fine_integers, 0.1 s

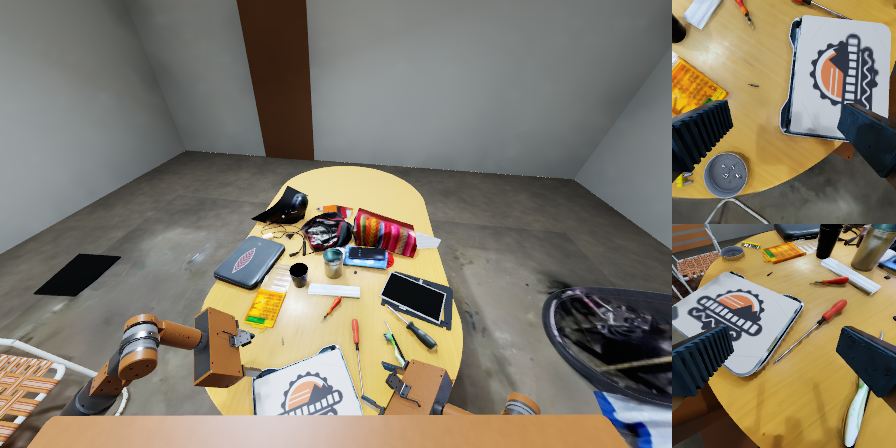R 254 -115 140, 48 61 -63, 78 -63 -1, 88. L 315 218 165, 20 -43 -88, -91 -42 0, 88. Base. Camera 55 -1 820, 78 -1 -63, 0 -100 1
25431,-11496,13951,-22898,-10905,-10888,8800,31511,21758,16474,23764,-15110,5904,8800,0,0,0

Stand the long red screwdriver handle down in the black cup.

25415,-11485,13948,-22895,-10893,-10878,8800,31490,21754,16455,23766,-15119,5917,8800,894,-406,0
